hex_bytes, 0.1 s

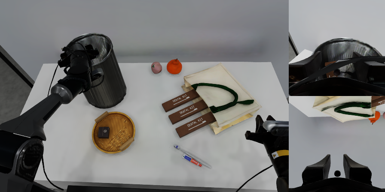R 343 578 262, 12 31 94, -99 -1 12, 26. L -292 490 538, -32 30 90, 94 -3 35, 63. Camera 851, -6 84 54, 100 8 0

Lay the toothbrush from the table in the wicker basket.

800800800800800800BBA81E7F675B8427F77195B7
